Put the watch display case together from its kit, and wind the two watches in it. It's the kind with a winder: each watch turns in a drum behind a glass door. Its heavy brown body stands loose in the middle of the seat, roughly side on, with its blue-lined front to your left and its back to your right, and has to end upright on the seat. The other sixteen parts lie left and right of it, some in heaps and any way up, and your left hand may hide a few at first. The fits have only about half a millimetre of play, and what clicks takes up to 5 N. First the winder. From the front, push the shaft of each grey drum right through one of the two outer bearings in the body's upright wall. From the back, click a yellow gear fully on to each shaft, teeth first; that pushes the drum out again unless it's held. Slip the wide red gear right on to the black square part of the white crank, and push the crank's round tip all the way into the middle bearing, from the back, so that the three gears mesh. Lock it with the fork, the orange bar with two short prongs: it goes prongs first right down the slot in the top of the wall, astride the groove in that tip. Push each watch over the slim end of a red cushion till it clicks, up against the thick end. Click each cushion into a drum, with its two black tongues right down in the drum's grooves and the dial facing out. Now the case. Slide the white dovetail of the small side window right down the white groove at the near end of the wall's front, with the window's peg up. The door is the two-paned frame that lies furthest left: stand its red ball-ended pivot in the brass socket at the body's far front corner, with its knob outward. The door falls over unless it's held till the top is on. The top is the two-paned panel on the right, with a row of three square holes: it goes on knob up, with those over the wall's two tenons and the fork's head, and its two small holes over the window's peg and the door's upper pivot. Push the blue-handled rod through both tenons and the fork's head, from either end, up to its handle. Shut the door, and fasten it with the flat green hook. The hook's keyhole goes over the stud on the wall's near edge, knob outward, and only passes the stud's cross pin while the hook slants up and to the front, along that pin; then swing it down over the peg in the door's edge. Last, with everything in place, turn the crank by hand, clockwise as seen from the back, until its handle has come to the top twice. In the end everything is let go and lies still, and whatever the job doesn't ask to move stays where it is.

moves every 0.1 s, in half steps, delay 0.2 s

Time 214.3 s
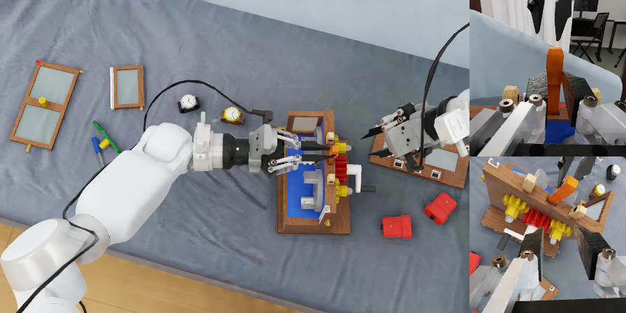C571 R560785353443582505460467586029e627703264 L548792353600498498498500400014e437745289

L500520502
L500520500
L500512500
L500510500
L500512500
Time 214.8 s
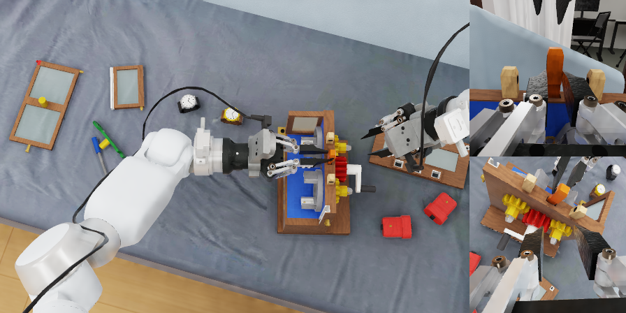C571 R560785353443582505460467586029e627703264 L548796353600497499499499400014e441747288

L500512500
L500510500
L500510500
L500512500
L500512500
